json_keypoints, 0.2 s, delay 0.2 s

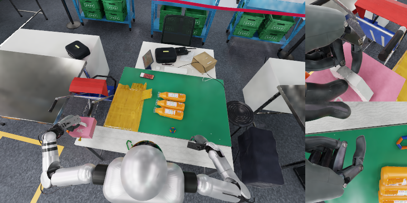R 315 -328 173, 7 47 -88, 91 32 25, 29, tips 18 103 119, 9 131 139, -4 97 79, -24 102 82, -45 98 76. L 337 517 318, 26 -49 -83, -95 1 -30, 14, tips 6 -110 110, -3 -125 139, -11 -95 78, -31 -98 78, -52 -94 71. Camera -85 -23 1341, 54 2 -84, 8 -100 3
{"right": {"points": [305.8, -385.0, 278.5, 292.4, -336.2, 166.9, 337.0, -320.5, 179.2], "thumb": [17.6, 102.7, 118.8], "index": [8.5, 130.8, 138.9], "middle": [-4.2, 96.9, 78.6], "ring": [-23.8, 102.0, 82.3], "little": [-45.2, 98.5, 75.7]}, "left": {"points": [305.6, 575.5, 418.1, 320.3, 517.2, 312.8, 353.2, 517.0, 323.1], "thumb": [5.9, -110.0, 109.6], "index": [-3.4, -125.0, 139.3], "middle": [-11.4, -95.3, 77.7], "ring": [-30.9, -98.3, 78.2], "little": [-51.6, -94.1, 71.3]}}

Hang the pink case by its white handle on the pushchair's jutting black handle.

{"right": {"points": [305.5, -384.8, 278.3, 290.8, -336.5, 166.3, 338.5, -319.7, 179.5], "thumb": [17.9, 103.3, 118.1], "index": [8.6, 130.0, 138.5], "ring": [-23.8, 102.0, 82.2]}, "left": {"points": [311.7, 567.1, 389.6, 333.3, 508.8, 286.5, 352.4, 508.7, 292.5], "thumb": [5.5, -109.5, 110.5], "index": [-3.4, -125.1, 139.3]}}
